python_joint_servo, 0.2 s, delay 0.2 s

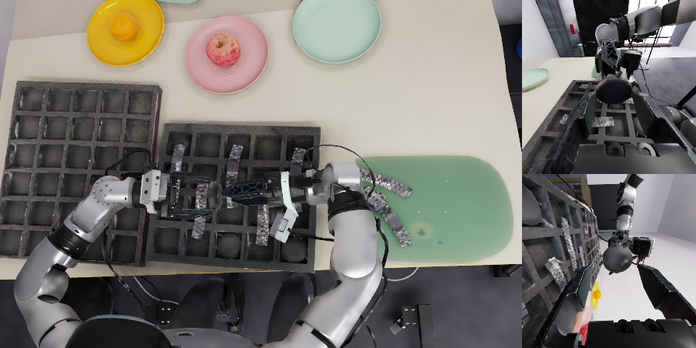R joints -73 -46 68 45 -71 -75 -67, 275 -34 137, -11 99 -3, 1 3 100, 64. L joints -54 58 -50 2 -59 1 -54, 274 8 143, -1 -98 -19, -100 1 1, 49. Camera 147 -203 867, 22 16 -96, 2 -99 -16
right.servo_j([-1.282, -0.807, 1.188, 0.791, -1.243, -1.306, -1.161])
right.gripper.move(0.064)
left.servo_j([-0.942, 1.008, -0.865, 0.033, -1.032, 0.026, -0.943])
left.gripper.move(0.049)

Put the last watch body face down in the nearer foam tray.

right.servo_j([-1.283, -0.751, 1.157, 0.788, -1.109, -1.291, -1.004])
right.gripper.move(0.065)
left.gripper.move(0.037)
